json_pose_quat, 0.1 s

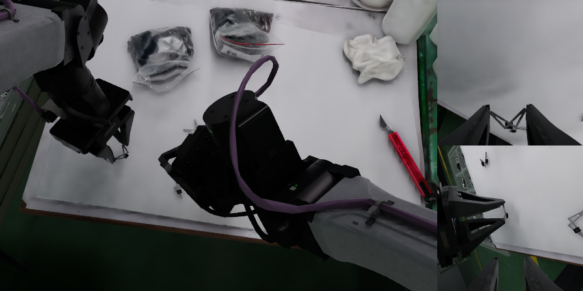R 254 33 107, 39 63 -68, -37 -56 -74, 20. L 305 120 43, -17 -25 -95, 83 -56 0, 28. Camera 7 3 720, 41 -5 -91, -2 -100 4
{"right": {"position": [0.254, 0.033, 0.107], "rotation": [0.388, -0.878, 0.259, -0.106], "gripper": 0.020}, "left": {"position": [0.305, 0.120, 0.043], "rotation": [0.072, 0.873, 0.462, -0.137], "gripper": 0.028}}

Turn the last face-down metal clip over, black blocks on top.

{"right": {"position": [0.268, 0.056, 0.098], "rotation": [0.402, -0.867, 0.268, -0.120]}, "left": {"position": [0.299, 0.110, 0.061], "rotation": [0.130, 0.852, 0.445, -0.244], "gripper": 0.025}}
